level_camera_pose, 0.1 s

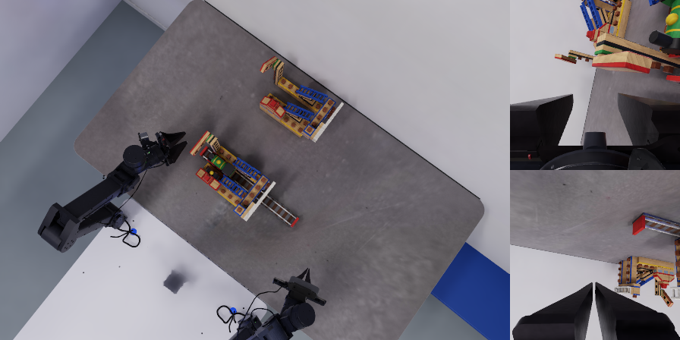R 155 1343 -150, 39 57 72, -91 12 40, 2. L -250 1355 283, 79 26 55, -4 92 -39, 48. Camera 1526, -1 99 13, 100 1 0
R539836213539557572409512540002 L437839321579526555496592461048

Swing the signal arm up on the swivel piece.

R539836213539557572409512540001 L438839318587511549500598479048
